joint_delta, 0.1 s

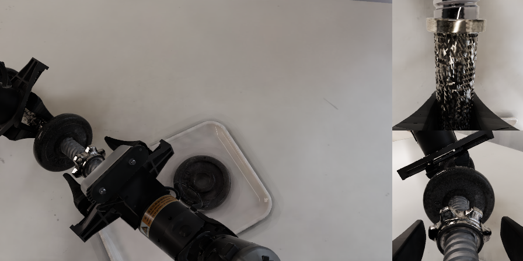R joints 47 119 -59 -1 -41 0, 318 151 114, 55 79 -27, 82 -57 -1, 68. L joints 6 112 -73 -35 53 -29, 396 260 63, 16 -42 -90, 82 -45 35, 23. Camera 92 -18 647, 48 5 -88, 11 -99 0

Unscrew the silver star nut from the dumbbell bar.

R494502500467498888499 L502501498502500501477
